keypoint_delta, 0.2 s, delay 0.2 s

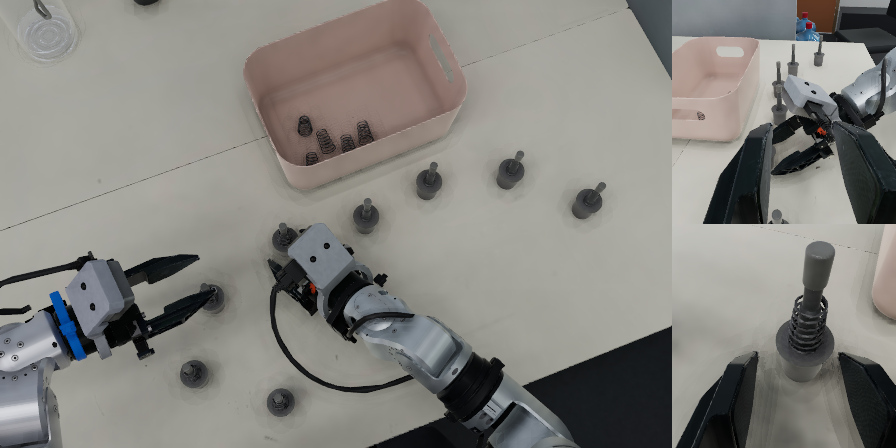R -52 933 273, -61 50 62, 71 0 70, 48. L -134 774 199, 87 17 46, 47 -3 -88, 34. Camera 954, 0 95 31, 100 0 0

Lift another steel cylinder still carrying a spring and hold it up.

R496507506523499526473499476 L500500500502500496498500504
